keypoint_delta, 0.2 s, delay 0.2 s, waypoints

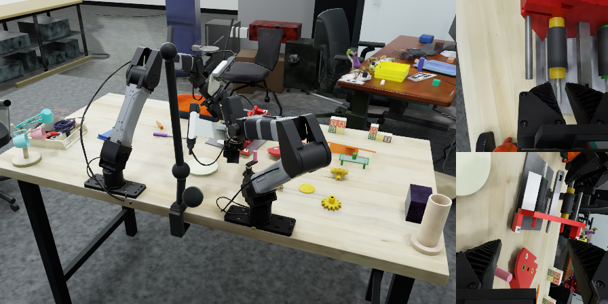R 16 613 1194, -6 53 85, 5 -85 53, 93. L 5 641 1444, 67 74 -11, -51 34 -79, 21. Camera 740, 0 49 87, 100 0 0

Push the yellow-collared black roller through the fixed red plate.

R500500500499499501500499501 L459479511500499495503497503
